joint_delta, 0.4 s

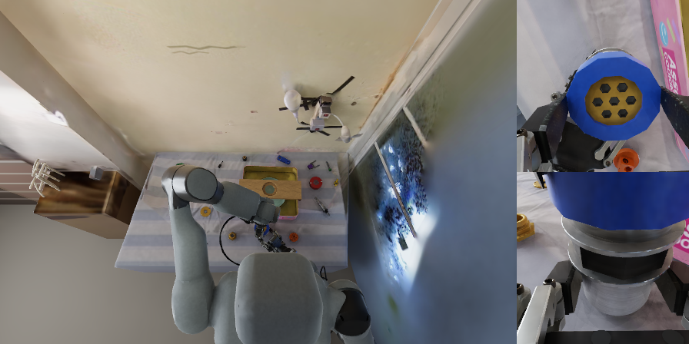R joints -95 69 8 110 -1 0 -14, 316 32 24, 68 64 -34, 69 -73 0, 56. L joints -60 -87 111 -116 94 -36 -12, 310 27 98, 0 0 -100, 96 -27 0, 71. Camera 36 25 1293, 43 1 -90, 0 -100 -1

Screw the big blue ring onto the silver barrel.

R500501499500499501500486 L490489511499576536458486
